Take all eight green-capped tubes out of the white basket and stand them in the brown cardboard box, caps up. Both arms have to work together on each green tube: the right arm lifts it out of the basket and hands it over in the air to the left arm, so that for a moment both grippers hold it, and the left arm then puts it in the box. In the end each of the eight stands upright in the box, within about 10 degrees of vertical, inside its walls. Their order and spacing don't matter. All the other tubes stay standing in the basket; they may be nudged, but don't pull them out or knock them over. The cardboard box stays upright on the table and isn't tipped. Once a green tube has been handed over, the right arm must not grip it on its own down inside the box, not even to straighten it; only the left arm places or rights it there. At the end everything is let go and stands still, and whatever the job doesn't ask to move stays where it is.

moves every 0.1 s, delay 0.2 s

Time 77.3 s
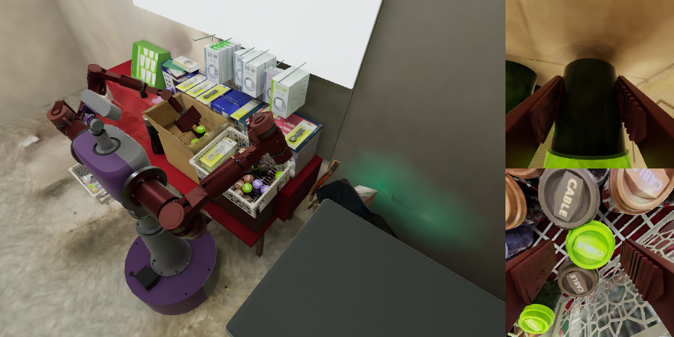C549 R499762483506600507492494599056e516648398 L418777554558576472544500590043e291682567

R500501501 L502502497500500501504
L502501499
R500501501 L501502499500500500490
R500502501 L500502500
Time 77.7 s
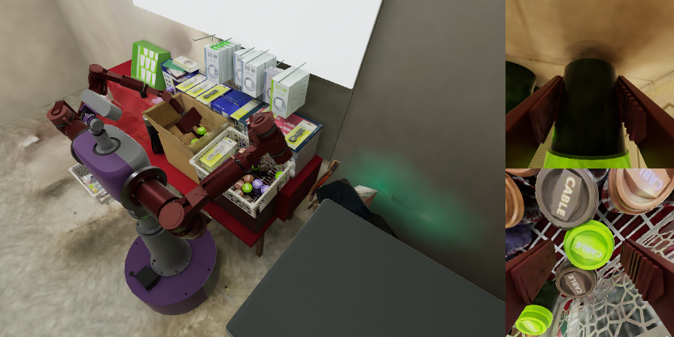C549 R499762483505600507491494599056e516649398 L419778553557577471544500590043e292682567

R500503500 L500503500500500500504
R500503500 L500503500
R500502500 L500502500500500500490
R500502500 L500502500
